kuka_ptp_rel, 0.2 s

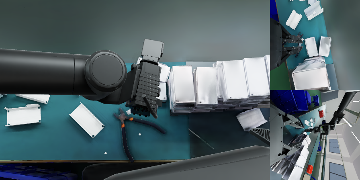R joints 36 -95 58 -118 -5 -56 -45, 149 -213 191, 68 68 -26, 71 -71 0, 70. L joints -79 24 -112 -112 151 13 70, 274 1 60, 0 -1 -100, -29 -96 1, 17. Camera 148 35 836, 22 -2 -97, -11 -99 0

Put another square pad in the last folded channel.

R: GRIP(69.9)
L: PTP_REL {A1 -1.93, A2 3.35, A3 -1.32, A4 -1.47, A5 -1.57, A6 5.57, A7 -2.02}
L: GRIP(1.6)
